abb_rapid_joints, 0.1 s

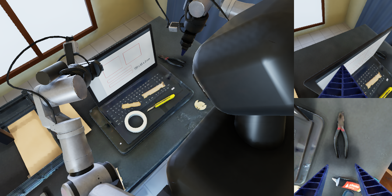R joints -41 -73 29 -78 -78 80 -99, 411 -443 113, 17 5 -98, 32 -95 0, 61. L joints -52 22 -9 -90 51 71 92, 556 -9 262, 53 -66 -53, -66 -72 24, 0. Camera 71 207 845, 34 -37 -87, -73 -68 0
T_ROB_R: MoveAbsJ [-40.8,-72.9,29.3,-78.3,-78.2,79.9,-99.1], vmax, fine, tool0;
T_ROB_R: g_MoveTo 60.9;
T_ROB_L: MoveAbsJ [-51.9,21.6,-8.7,-89.7,51.4,71.0,92.2], vmax, fine, tool0;
T_ROB_L: g_MoveTo 0.0;

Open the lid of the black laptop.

T_ROB_R: g_MoveTo 62.0;
T_ROB_L: MoveAbsJ [-50.1,21.9,-8.8,-92.9,50.7,71.7,90.8], vmax, fine, tool0;
T_ROB_L: g_MoveTo 0.5;
